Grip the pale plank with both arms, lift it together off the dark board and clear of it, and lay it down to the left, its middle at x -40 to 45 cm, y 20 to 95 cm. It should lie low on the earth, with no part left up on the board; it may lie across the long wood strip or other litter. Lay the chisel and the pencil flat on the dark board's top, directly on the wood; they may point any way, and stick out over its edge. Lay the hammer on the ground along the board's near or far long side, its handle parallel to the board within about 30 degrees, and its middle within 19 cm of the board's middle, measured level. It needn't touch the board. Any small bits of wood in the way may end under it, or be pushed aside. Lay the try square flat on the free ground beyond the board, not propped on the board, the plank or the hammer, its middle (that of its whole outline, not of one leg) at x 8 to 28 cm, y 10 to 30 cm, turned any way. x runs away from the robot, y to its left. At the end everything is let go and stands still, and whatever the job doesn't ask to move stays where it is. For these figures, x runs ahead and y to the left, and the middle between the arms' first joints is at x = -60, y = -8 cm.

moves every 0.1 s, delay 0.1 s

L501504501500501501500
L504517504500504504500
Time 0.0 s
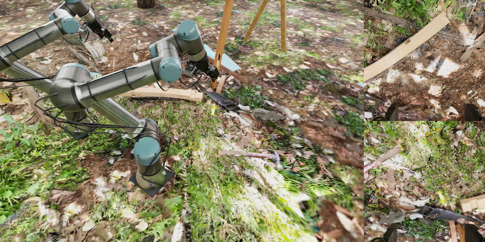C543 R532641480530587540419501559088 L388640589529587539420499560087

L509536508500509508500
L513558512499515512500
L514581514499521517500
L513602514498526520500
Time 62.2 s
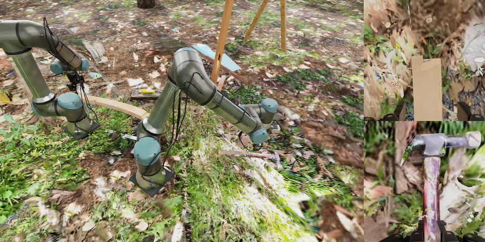C543 R607743459500600500489500401020 L312739593507600501532496595071

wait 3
L502500500
L508500502500502500500
L517499505500504500500
L529499508500507500500
L542499511500509500500
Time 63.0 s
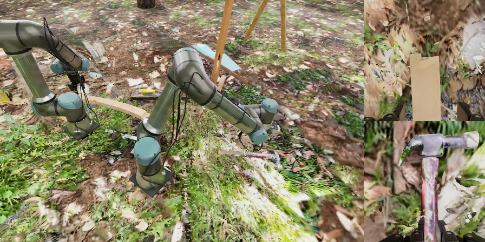C543 R607743459500600500489500401020 L314739593507600501534496594071

L556499512499512501500
L569498512499515501500
L581498510499518501500
L593497507500520501500
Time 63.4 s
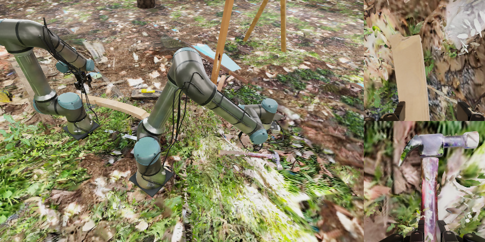C543 R607743459500600500489500401020 L326739596507600500543497590071

L603497501500522501500
L612497493500524501500
L620497484500526501500
L625497473500527502500
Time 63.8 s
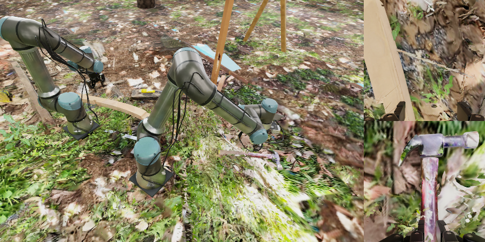C543 R607743459500600500489500401020 L350739597506600499558498581071

L628497460500529502500
L598497465500522501500
L597497455500523501500
L598497444500524501500
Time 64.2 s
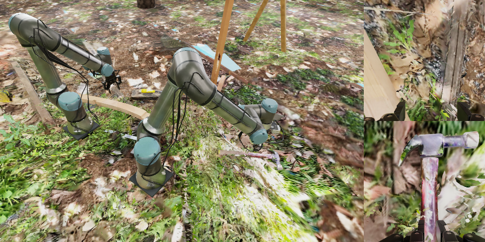C543 R607743459500600500489500401020 L379738590504600497575499566071

L604497429501527501500
L582497441501521501500
L581497429501523501500
L579497418501524501500
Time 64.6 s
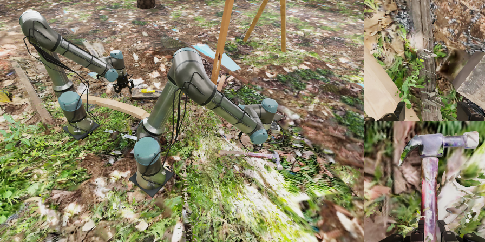C543 R607743459500600500489500401020 L402737577502600497587499550071

L580497403501527501500
L561497420501521501500
L557497411501522501500
L551497403501523501500
